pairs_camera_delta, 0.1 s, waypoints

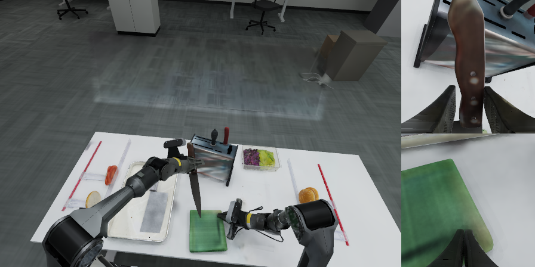R 84 355 841, -78 13 61, 36 -70 62, 0. L -37 118 781, 41 7 91, 90 -19 -39, 26. Camera 897, 3 -66 -75

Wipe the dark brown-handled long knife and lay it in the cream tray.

R: position x=+1 y=+8 z=+2 rotation rx=-1.1 ry=+1.1 rz=-1.6 | L: position x=+4 y=+57 z=+36 rotation rx=-15.8 ry=-9.6 rz=-2.4 grip=-26
